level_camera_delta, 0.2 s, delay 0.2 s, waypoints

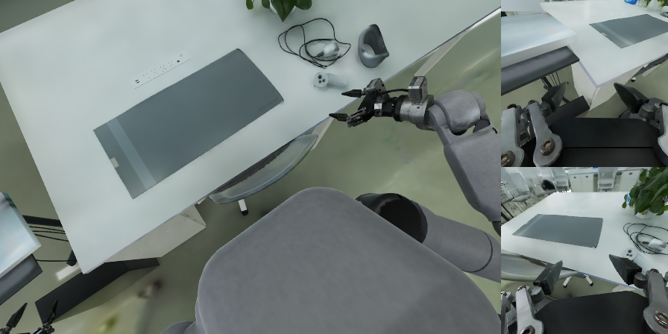R 270 683 429, -69 58 43, 54 1 84, 88. L -602 803 -150, -5 56 83, 100 -4 9, 88. Camera 915, 0 95 31, 100 0 0

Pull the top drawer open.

L547715551499517492500
